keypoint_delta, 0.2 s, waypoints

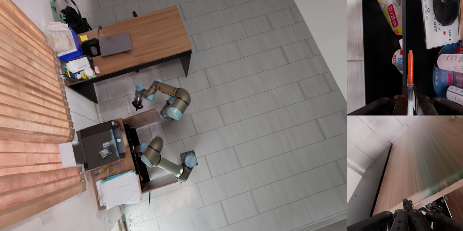R -388 1723 405, -26 83 -49, 89 0 -46, 0. L -451 1990 -28, -50 85 -16, -81 -53 -25, 10. Camera 1727, 0 98 19, 100 0 0

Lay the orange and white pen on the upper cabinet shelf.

R500500500500500500500500500 L486508496509504501494494497
